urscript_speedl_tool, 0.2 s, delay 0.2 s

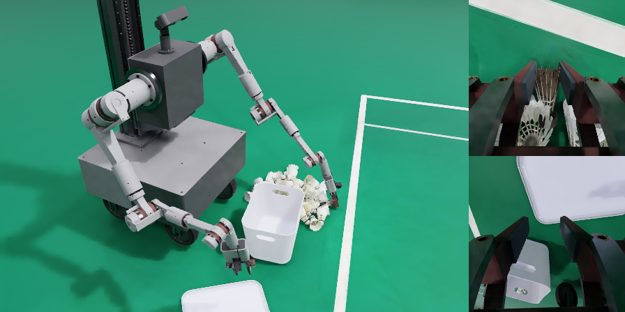R 32 1212 1017, 19 96 22, -98 18 4, 40. L 526 1406 1629, 36 93 1, 2 0 -100, 29. Base. Camera 1435, 0 56 83, 100 0 0

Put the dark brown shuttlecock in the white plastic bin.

speedl(in_tool([0.000, 0.000, 0.000, 0.00, 0.00, 0.00]), a=5) # right
rq_move(125) # right
speedl(in_tool([0.082, -0.008, -0.074, 0.03, -0.01, 0.00]), a=5) # left
rq_move(171) # left
set_base([0.000, 0.000, 0.00])
